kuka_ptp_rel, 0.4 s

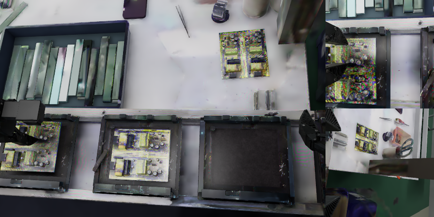R joints 26 -21 -16 -160 -56 72 -30, 366 -220 210, 80 12 -59, 15 -99 0, 108. L joints 70 85 52 -114 -5 19 -68, 329 475 124, 1 0 -100, -100 1 -1, 36. Camera 145 -3 860, 31 18 -93, 5 -98 -17

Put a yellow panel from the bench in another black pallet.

L: PTP_REL {A1 1.88, A2 3.12, A3 -2.52, A4 3.51, A5 1.42, A6 -1.09, A7 4.81}
L: GRIP(0.0)
